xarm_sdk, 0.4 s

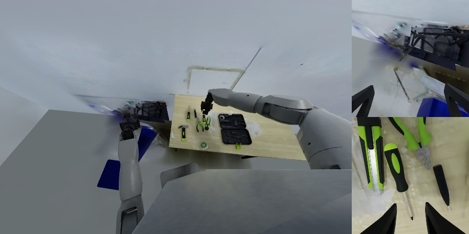R 576 -350 103, -11 7 -99, 56 83 -1, 37. L 592 301 187, 77 11 -63, 1 -99 -16, 89. Base. Head -15 62. Camera 172 41 911, 45 -12 -88, -26 -97 0
right.set_servo_cartesian([575.6, -350.4, 103.1, -179.7, -7.5, 146.1])
right.set_gripper_position(348)
left.set_servo_cartesian([592.4, 301.3, 186.8, -165.7, -49.4, -10.2])
left.set_gripper_position(841)
base.move(0.0, 0.0, 0.0)
head.move(-15.1, 61.7)

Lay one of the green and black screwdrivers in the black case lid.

right.set_servo_cartesian([616.5, -248.3, 101.2, -180.2, -5.8, 155.8])
right.set_gripper_position(542)
left.set_servo_cartesian([592.4, 301.1, 186.6, -165.7, -49.3, -10.1])
left.set_gripper_position(840)
